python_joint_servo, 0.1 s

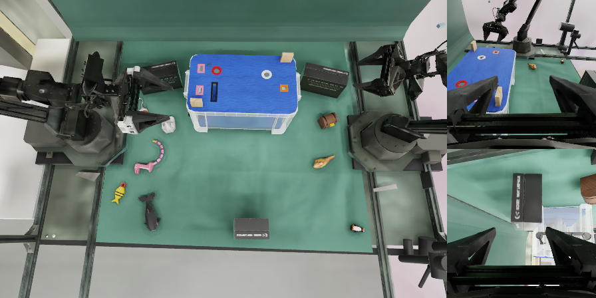R joints -114 -24 65 -126 -69 -130, 189 -380 108, 23 72 -66, -96 27 -4, 74. L joints 0 -53 68 -1 -11 -4, -3 178 289, 2 -100 -7, -100 -2 8, 74. Camera -302 24 873, 30 2 -95, 2 -100 -1
right.servo_j([-1.982, -0.411, 1.137, -2.204, -1.202, -2.261])
right.gripper.move(0.074)
left.servo_j([-0.005, -0.925, 1.186, -0.014, -0.186, -0.067])
left.gripper.move(0.074)

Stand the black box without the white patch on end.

right.servo_j([-1.982, -0.351, 1.148, -2.186, -1.194, -2.315])
